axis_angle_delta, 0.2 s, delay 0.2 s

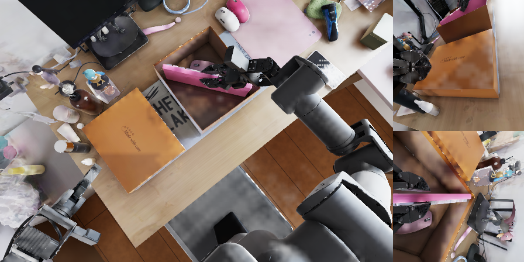R 453 -304 122, 60 48 -65, 62 -78 0, 26. L 416 172 152, 39 -63 -67, 13 76 -63, 0. Camera 242 -98 898, 10 -8 -99, -62 -79 0

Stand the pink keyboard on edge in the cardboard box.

right position: -0.1 0.1 -2.0; rotation: 0.17 -0.73 0.67 0.6; gripper: 6.2
left position: 0.0 0.0 0.0; rotation: -0.87 -0.49 -0.02 0.1
